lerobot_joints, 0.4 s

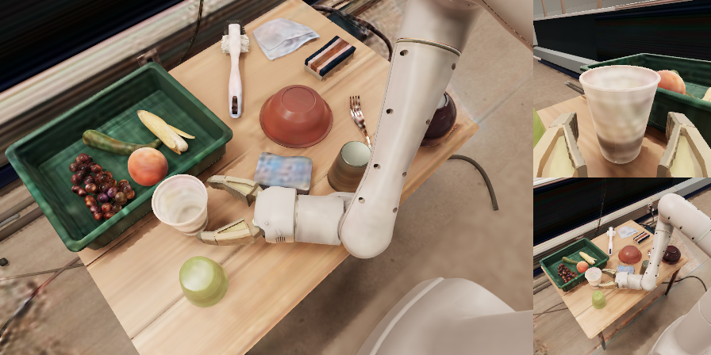R joints 6 73 53 116 -4 -77 -228, 529 197 69, 76 65 -7, 65 -76 0, 113. Camera 297 271 618, 33 -31 -89, -69 -72 -1
{"j1.pos": 5.9, "j2.pos": 72.6, "j3.pos": 52.6, "j4.pos": 116.2, "j5.pos": -3.6, "j6.pos": -76.6, "j7.pos": -227.6, "grip.pos": 70}

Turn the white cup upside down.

{"j1.pos": 7.2, "j2.pos": 72.9, "j3.pos": 51.9, "j4.pos": 114.0, "j5.pos": -3.5, "j6.pos": -75.3, "j7.pos": -227.0, "grip.pos": 71}
